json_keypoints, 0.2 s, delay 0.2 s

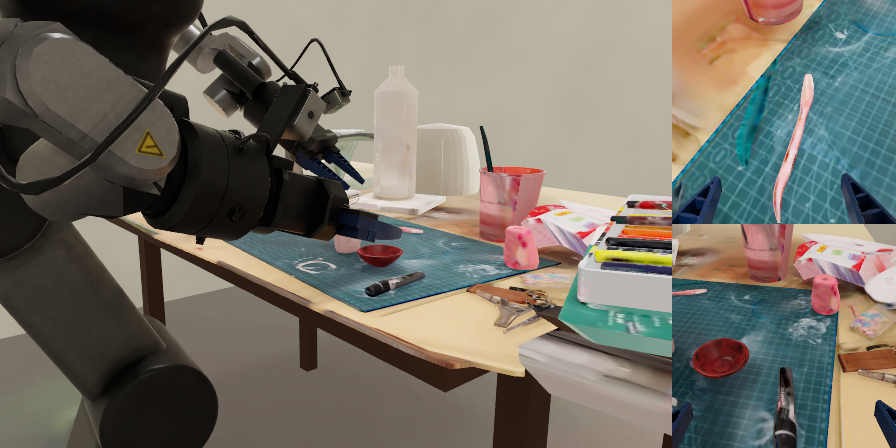R 183 -234 89, 92 24 -31, 25 -97 0, 101. L 397 102 78, 47 -66 -58, -82 -57 -1, 65. Camera -142 -729 222, 51 83 -22, 85 -52 0
{"right": {"points": [72.7, -262.6, 126.4, 168.3, -175.9, 89.3, 198.3, -292.6, 89.6]}, "left": {"points": [341.1, 181.3, 147.6, 362.4, 77.3, 77.2, 432.4, 126.2, 77.8]}}

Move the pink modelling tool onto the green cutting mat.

{"right": {"points": [72.7, -262.3, 126.6, 168.3, -175.5, 89.2, 198.3, -292.7, 89.6]}, "left": {"points": [301.0, 242.3, 181.7, 321.7, 127.9, 114.5, 412.2, 207.6, 114.8]}}
